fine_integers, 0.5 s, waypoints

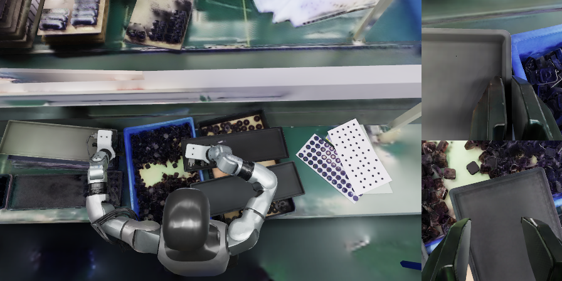R 297 7 144, 19 54 -82, 98 -14 14, 38. L 375 348 105, 76 -2 -65, -7 -100 -5, 6. Camera 7 -47 1110, 35 0 -94, 0 -100 0
29694,748,14398,-20400,-18461,-7654,3824,37470,34801,10537,-28331,1412,-13098,601

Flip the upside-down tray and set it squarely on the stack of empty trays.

29057,942,13349,-19443,-23723,-7475,3708,37089,35144,10057,-28276,1377,-12743,0
